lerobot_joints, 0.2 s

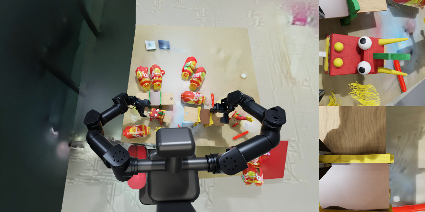R joints -92 -68 126 -85 48 -49 12, 371 -372 154, 5 29 -95, 15 94 30, 12. L joints -57 47 -91 -81 21 -2 -56, 404 137 122, -20 -57 -79, -95 32 0, 101. Camera 32 51 1326, 32 0 -95, -3 -100 -1
{"right_j1.pos": -91.7, "right_j2.pos": -68.5, "right_j3.pos": 125.6, "right_j4.pos": -85.1, "right_j5.pos": 48.3, "right_j6.pos": -48.9, "right_j7.pos": 12.2, "right_grip.pos": 11, "left_j1.pos": -57.3, "left_j2.pos": 46.9, "left_j3.pos": -90.6, "left_j4.pos": -81.1, "left_j5.pos": 21.2, "left_j6.pos": -1.7, "left_j7.pos": -56.3, "left_grip.pos": 95}

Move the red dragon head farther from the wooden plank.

{"right_j1.pos": -91.7, "right_j2.pos": -68.5, "right_j3.pos": 125.6, "right_j4.pos": -85.1, "right_j5.pos": 48.3, "right_j6.pos": -48.9, "right_j7.pos": 12.2, "right_grip.pos": 0, "left_j1.pos": -56.6, "left_j2.pos": 45.3, "left_j3.pos": -90.8, "left_j4.pos": -77.0, "left_j5.pos": 20.6, "left_j6.pos": -5.6, "left_j7.pos": -57.3, "left_grip.pos": 95}
